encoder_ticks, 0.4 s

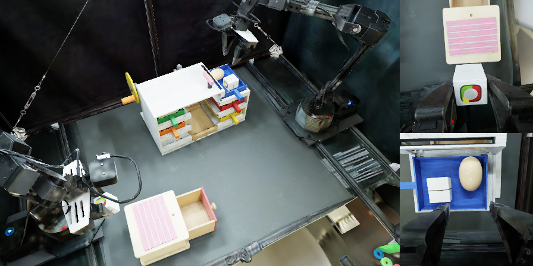R joints -57 -11 12 21 77 -60, 240 -215 246, -3 39 -92, 100 3 -2, 51. L joints -62 -41 32 21 86 -57, -124 315 261, -3 -43 -90, -100 8 -1, 37. Camera -447 227 889, 54 -25 -80, -43 -90 0
1403,1924,2185,2290,2927,1368,51,1342,1577,2409,2291,3022,1400,37

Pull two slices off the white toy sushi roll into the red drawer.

1450,1962,2174,2282,2882,1403,52,1342,1577,2409,2291,3022,1400,31
